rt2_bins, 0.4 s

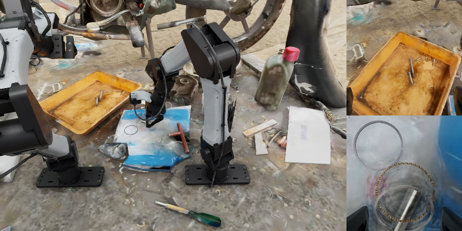R 242 0 38, -7 42 -90, 99 10 -3, 67. L 278 272 304, 82 -2 -57, -1 -100 1, 98. Camera -448 -93 636, 76 0 -65, -1 -100 -1

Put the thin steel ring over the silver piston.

0 128 130 125 128 132 118 78 128 128 128 128 128 128 0
